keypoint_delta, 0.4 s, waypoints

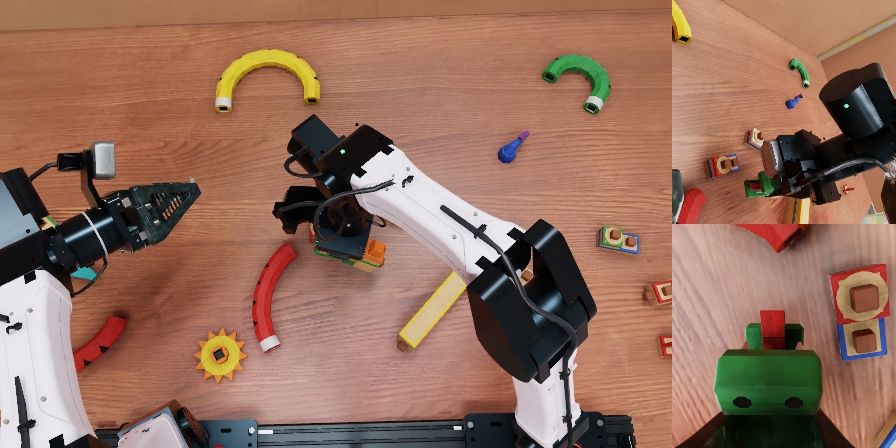R -4 813 260, -11 99 -11, 22 13 97, 29. L -205 650 275, 76 29 58, 53 -79 -29, 91. Camera 908, -1 94 34, 100 1 0

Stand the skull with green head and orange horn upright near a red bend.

R481495460541509552514496496 L500504496500492498507496498
